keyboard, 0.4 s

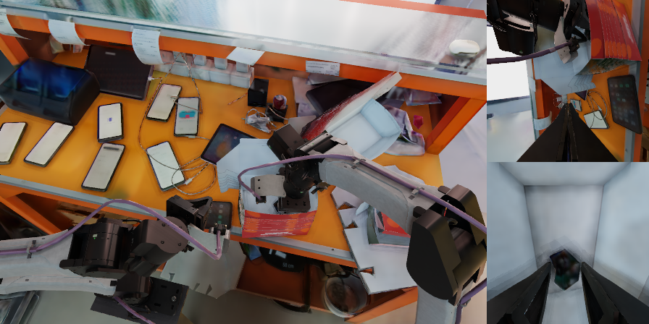R 103 702 351, -16 98 8, 0 -8 100, 42. L -77 586 293, 50 38 78, -14 92 -36, 0. Camera 812, 0 83 56, 100 0 0

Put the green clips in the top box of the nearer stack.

R> x4
